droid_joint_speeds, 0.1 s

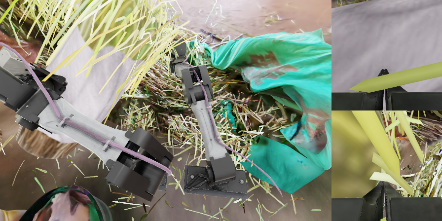R joints 19 168 127 69 -58 81, 534 213 241, 16 96 24, 57 11 -82, 0. L joints 68 64 61 -26 40 -9, 223 387 404, 85 37 -37, 51 -73 45, 0. Camera -85 2 842, 45 8 -89, 10 -99 -4

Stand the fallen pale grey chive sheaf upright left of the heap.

[0.01, -0.06, -0.03, -0.03, -0.05, -0.01, 1.00, 0.02, 0.00, 0.01, -0.01, 0.02, 0.00, 1.00]
